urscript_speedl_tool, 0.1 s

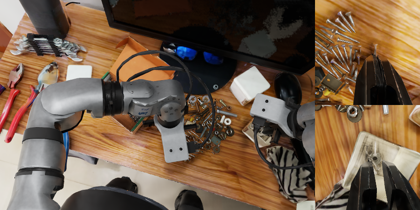R 248 623 127, -24 97 7, 42 4 91, 12. L 30 656 103, 5 94 -33, -99 0 -16, 1. Camera 669, 0 96 28, 100 0 0

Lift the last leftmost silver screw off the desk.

speedl(in_tool([0.021, -0.011, -0.078, 0.04, 0.01, 0.02]), a=5) # right
rq_move(220) # right
speedl(in_tool([0.047, -0.016, -0.072, 0.40, 0.34, -0.44]), a=5) # left
rq_move(255) # left
